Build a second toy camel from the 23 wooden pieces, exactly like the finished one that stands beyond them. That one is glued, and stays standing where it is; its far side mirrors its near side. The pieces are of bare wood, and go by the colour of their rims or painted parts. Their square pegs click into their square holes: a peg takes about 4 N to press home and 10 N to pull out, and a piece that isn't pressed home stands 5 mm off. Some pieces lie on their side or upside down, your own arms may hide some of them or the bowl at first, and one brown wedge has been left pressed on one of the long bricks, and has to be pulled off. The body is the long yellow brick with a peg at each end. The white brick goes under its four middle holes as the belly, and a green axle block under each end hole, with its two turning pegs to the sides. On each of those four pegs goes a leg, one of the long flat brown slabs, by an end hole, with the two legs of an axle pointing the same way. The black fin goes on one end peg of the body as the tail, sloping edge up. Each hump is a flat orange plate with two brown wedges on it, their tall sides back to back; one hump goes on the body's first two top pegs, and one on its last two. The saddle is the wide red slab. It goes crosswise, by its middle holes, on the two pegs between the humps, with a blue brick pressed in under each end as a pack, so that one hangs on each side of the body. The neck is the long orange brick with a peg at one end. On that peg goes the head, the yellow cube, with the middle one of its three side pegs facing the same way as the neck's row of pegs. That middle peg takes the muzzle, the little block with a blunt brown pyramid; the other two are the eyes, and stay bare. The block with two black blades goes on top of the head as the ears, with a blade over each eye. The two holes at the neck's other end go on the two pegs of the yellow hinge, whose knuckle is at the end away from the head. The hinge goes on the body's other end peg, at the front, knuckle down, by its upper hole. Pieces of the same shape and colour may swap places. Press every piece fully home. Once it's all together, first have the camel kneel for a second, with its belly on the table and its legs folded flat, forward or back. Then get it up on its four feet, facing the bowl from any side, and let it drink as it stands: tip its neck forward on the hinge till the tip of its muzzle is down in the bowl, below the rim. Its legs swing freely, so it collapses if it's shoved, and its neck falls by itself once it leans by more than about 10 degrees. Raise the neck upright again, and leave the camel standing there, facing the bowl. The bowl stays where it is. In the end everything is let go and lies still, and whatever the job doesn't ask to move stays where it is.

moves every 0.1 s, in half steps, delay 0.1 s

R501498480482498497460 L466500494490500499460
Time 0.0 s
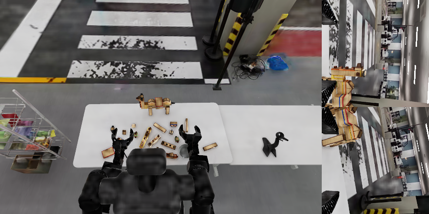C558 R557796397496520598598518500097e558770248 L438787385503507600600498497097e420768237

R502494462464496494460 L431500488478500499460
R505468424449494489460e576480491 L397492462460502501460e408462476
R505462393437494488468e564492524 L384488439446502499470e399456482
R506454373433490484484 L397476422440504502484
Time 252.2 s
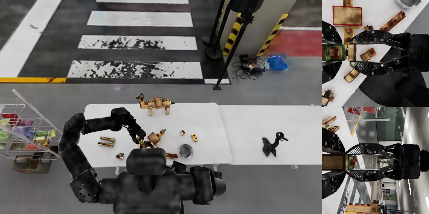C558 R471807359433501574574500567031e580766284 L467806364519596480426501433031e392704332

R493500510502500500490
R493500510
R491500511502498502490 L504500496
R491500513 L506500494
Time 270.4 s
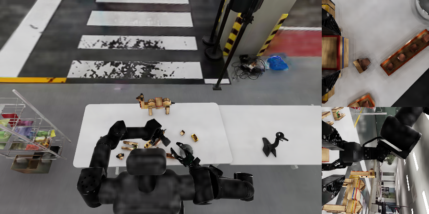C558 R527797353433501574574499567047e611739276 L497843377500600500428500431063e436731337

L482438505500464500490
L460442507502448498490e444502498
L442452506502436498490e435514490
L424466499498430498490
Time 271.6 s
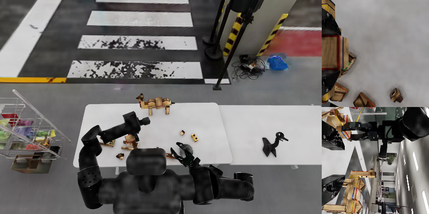C558 R527797353433501574574499567047e611739276 L453825380500600499546499411063e408737330

L393490519502420500490e454466497
L377492524504408502490e453490483
L373498522502402500490e458512471
L387514515500398498490e468530464
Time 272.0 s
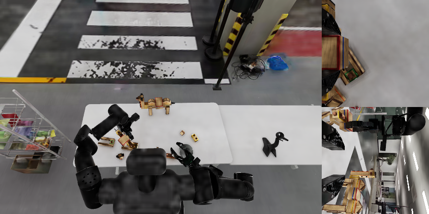C558 R527797353433501574574499567047e611739276 L438826382500600501577501436063e402734328

L398532509498402498490e471534462
L436544500496434498490
L470546494496472500490
L508520499500494498490
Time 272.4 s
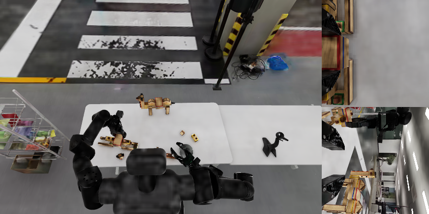C558 R527797353433501574574499567047e611739276 L422832383499600500598501483063e398739323

L506504500
hold
hold
L502498502
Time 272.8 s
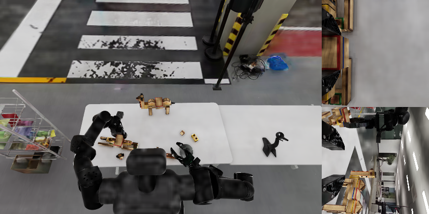C558 R527797353433501574574499567047e611739276 L423834383500600500599500484063e398740323

L502498502
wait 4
L504500498500504500490
L508500495500508500490
L504500494500506500490
hold
L498510498
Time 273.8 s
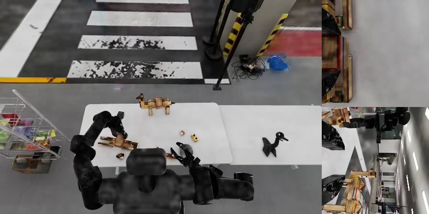C558 R527797353433501574574499567047e611739276 L424834382500600501598500481063e398740323

L500518500
L500520498e501488508
L500514498e497484508
L490510501
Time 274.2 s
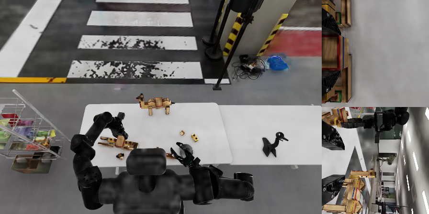C558 R527797353433501574574499567047e611739276 L425837382502600501598499481063e398739323

L494512500
L496514500
L498510500
L494506500
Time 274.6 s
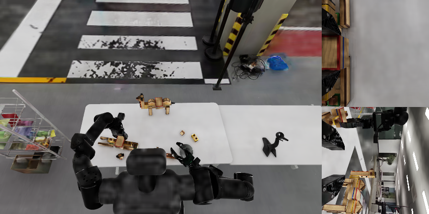C558 R527797353433501574574499567047e611739276 L424839382501600501598499481063e398738324

L492504501
L494502500e496486506
L496502502e496486506
L492500503
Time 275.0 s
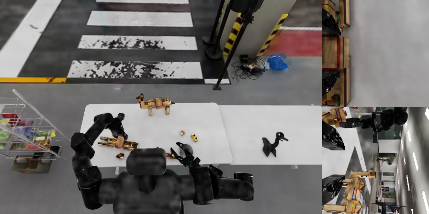C558 R527797353433501574574499567047e611739276 L424840382501600500598499481063e398738324

L496500502
hold
hold
hold
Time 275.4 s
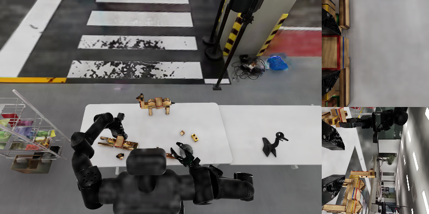C558 R527797353433501574574499567047e611739276 L423839383500600501598500481063e398737324

hold
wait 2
L500502498
L500504498500502500490
L500504496
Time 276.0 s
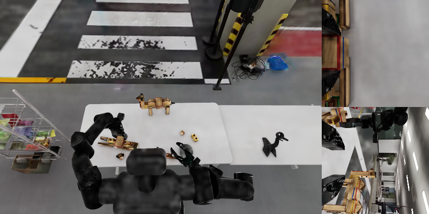C558 R527797353433501574574499567047e611739276 L423840382500600501598500481063e398737324

L498504498
L498504498
L498504498
L498506500
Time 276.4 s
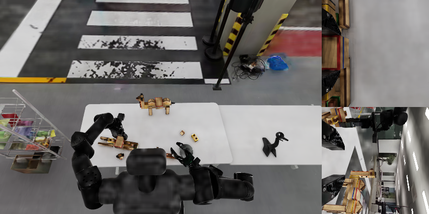C558 R527797353433501574574499567047e611739276 L423840382500600501598500480063e398737324

L498506498e502492506
L500506498
L496504500
L496504500
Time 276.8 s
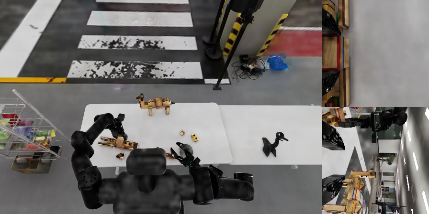C558 R527797353433501574574499567047e611739276 L423841382501600500598500480063e398736325

hold
hold
hold
L500504498
L502508496500502502490
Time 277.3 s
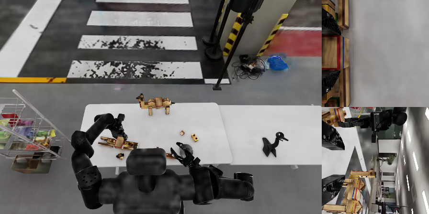C558 R527797353433501574574499567047e611739276 L423841382500600501598500480063e398736325

L502510494
L501512492
L501514492
L501514492498502500490
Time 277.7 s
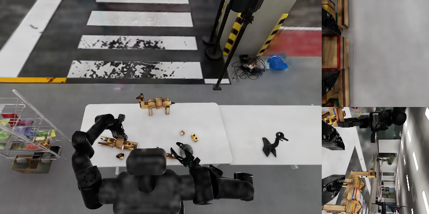C558 R527797353433501574574499567047e611739276 L423843382500600501598501479063e398737325

L501510492
L501508490
L501504492
L502502496
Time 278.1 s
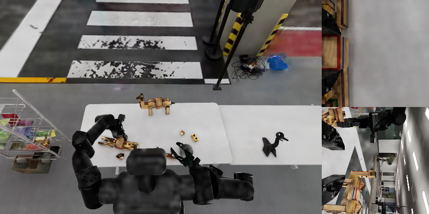C558 R527797353433501574574499567047e611739276 L423843382500600501598500479063e399737325

L500500496
L500498496
hold
hold
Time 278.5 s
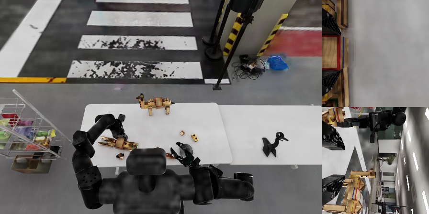C558 R527797353433501574574499567047e611739276 L423843382500600500598500479063e399736325

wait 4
L500494500
L500488500
L502482502
L506478502502498498490
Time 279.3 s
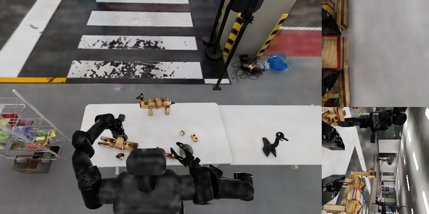C558 R527797353433501574574499567047e611739276 L423842381499600500598501479063e398736325

L514482501
L520488497502496500490
L528496494502494500490
L528500494502494498490
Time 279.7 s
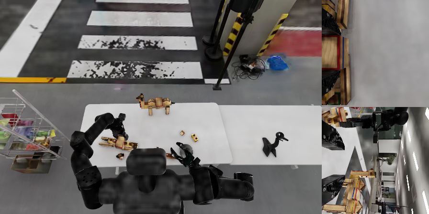C558 R527797353433501574574499567047e611739276 L426838381499600501598501481063e397736324

L520502495
L516502497500496500490
L516502497
L520502497502496498490
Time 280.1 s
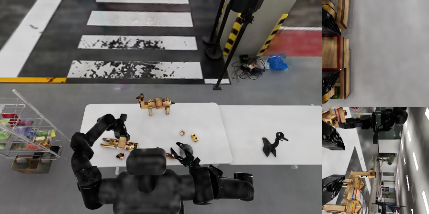C558 R527797353433501574574499567047e611739276 L429838380499600501599501484063e397738323

L514500497
L512500497
L512500499
L510502499
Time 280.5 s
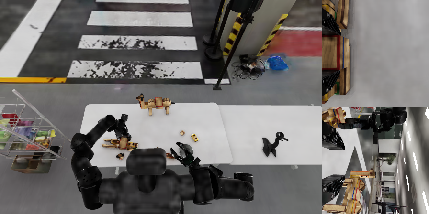C558 R527797353433501574574499567047e611739276 L431838380499600502599501485063e397739322

L508502499
L504500500
L504500502
L504500502
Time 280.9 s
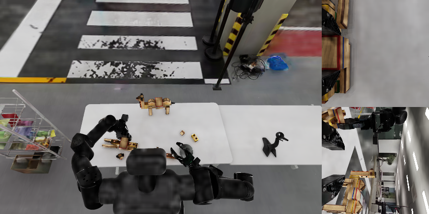C558 R527797353433501574574499567047e611739276 L432839379500600502599501485063e397739322

hold
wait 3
L500502500500498500490
L500506500
L502506498
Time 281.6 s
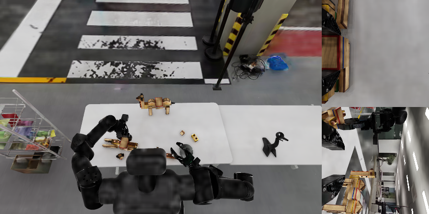C558 R527797353433501574574499567047e611739276 L432839380500600502599500486063e397739322

L504506498
L504504498
hold
hold
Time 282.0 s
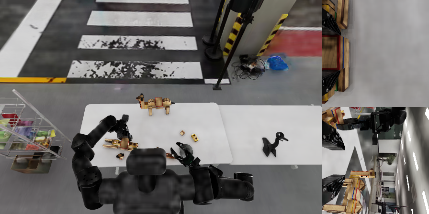C558 R527797353433501574574499567047e611739276 L433839379500600502599500486063e398740322

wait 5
L500502498
hold
L500504498
hold
L500504500
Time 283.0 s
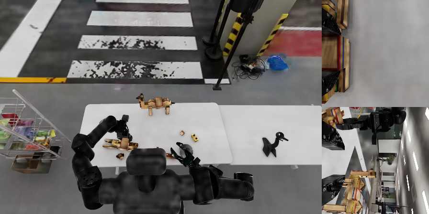C558 R527797353433501574574499567047e611739276 L433840379500600502599500486063e398740322

L500504500
L500504500
L500506500
L500506500
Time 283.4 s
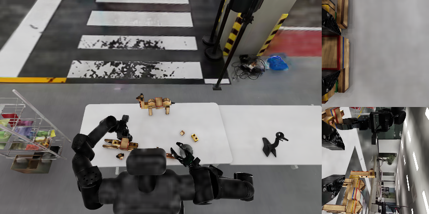C558 R527797353433501574574499567047e611739276 L433841379500600502599500486063e398740322

L500506500
hold
hold
hold
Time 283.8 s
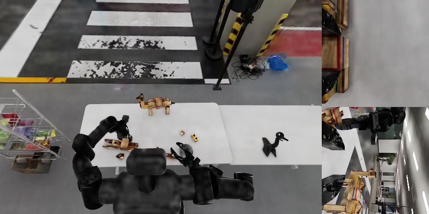C558 R527797353433501574574499567047e611739276 L433841379500600502599500486063e398740322

hold
L500504500
L500506502500502502490
L500508500
L498508498
L498508496
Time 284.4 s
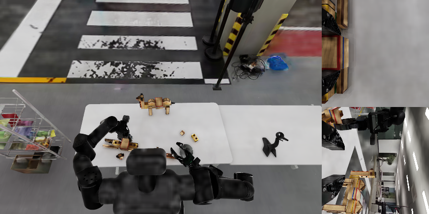C558 R527797353433501574574499567047e611739276 L433842379499600502599501485063e399741322

L498510496
L496510494
L496510494
L498510494
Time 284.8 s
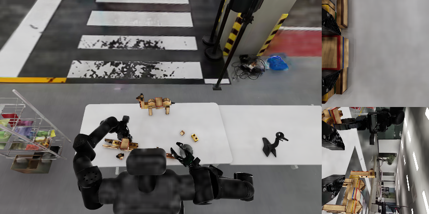C558 R527797353433501574574499567047e611739276 L433843379500600502599501485063e399741322

L498508494
L498504496
L500502498
L500500500
L502498500
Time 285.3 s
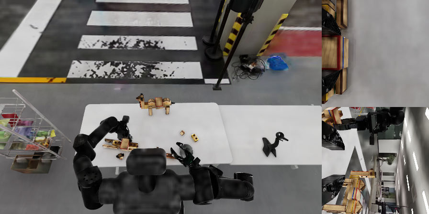C558 R527797353433501574574499567047e611739276 L433843379500600502599501486063e399741322

hold
hold
hold
hold
L500500500500500498517
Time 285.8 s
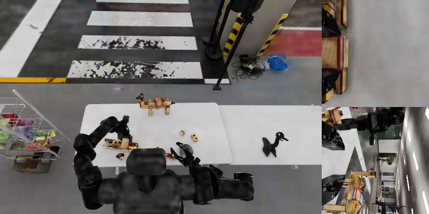C558 R527797353433501574574499567047e611739276 L433843379499600502599501486063e399741323

L500500500500500498517
L498500500500500500514
L496500500500500502506
hold
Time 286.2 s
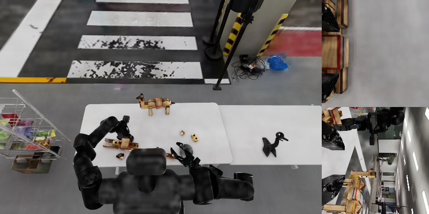C558 R527797353433501574574499567047e611739276 L434843379500600502599500485078e399741323

hold
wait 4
L500486500
L500472500
L502452502500506500500
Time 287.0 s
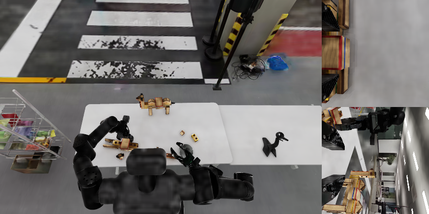C558 R527797353433501574574499567047e611739276 L433842379499600502599501486079e399740323

L504438500500514500500
L515442483496536504500
L526454466495556510500
L539470451493566510500
